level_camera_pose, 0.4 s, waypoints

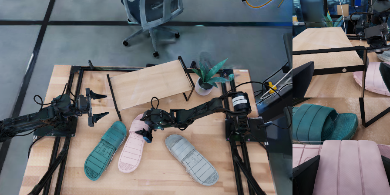R -37 967 287, -82 57 2, 23 30 93, 66. L -197 860 364, 98 7 19, 19 5 -98, 80. Camera 1031, 0 91 42, 100 0 0
R491742322418557502523530593066 L451715341598507519519505402080

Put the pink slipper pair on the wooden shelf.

R499710317427568504534531589050
